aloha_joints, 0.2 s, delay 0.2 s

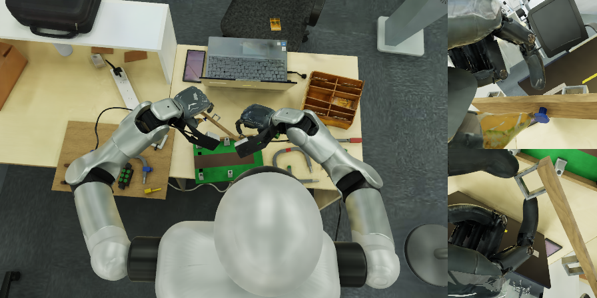R joints -63 -13 53 -85 25 46 4, 397 -9 259, -16 29 -94, 58 80 14, 22, tips 28 111 125, 18 140 134, 2 107 74, -19 110 78, -39 109 74. L joints -66 30 -52 -100 -30 -45 3, 445 123 298, 14 -5 -99, -80 59 -14, 28, tips 55 -112 115, 58 -147 129, 28 -105 67, 7 -114 72, -12 -119 68. Camera -21 46 1323, 33 1 -94, 3 -100 0
[-1.150, 0.528, -0.913, -1.739, -0.531, -0.779, 0.060, 0.29, 0.055, -0.112, 0.115, 0.058, -0.147, 0.129, 0.028, -0.105, 0.067, 0.007, -0.114, 0.072, -0.012, -0.119, 0.068, -1.100, -0.221, 0.929, -1.476, 0.430, 0.806, 0.076, 0.24, 0.028, 0.111, 0.125, 0.018, 0.140, 0.134, 0.002, 0.107, 0.074, -0.019, 0.110, 0.078, -0.039, 0.109, 0.074]

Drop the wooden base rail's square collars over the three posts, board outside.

[-1.137, 0.524, -0.926, -1.716, -0.550, -0.751, 0.043, 0.35, 0.055, -0.113, 0.114, 0.058, -0.146, 0.129, 0.028, -0.105, 0.067, 0.007, -0.114, 0.072, -0.012, -0.119, 0.068, -1.100, -0.221, 0.929, -1.476, 0.430, 0.806, 0.076, 0.00, 0.028, 0.111, 0.125, 0.018, 0.139, 0.134, 0.002, 0.107, 0.074, -0.019, 0.110, 0.078, -0.039, 0.109, 0.074]
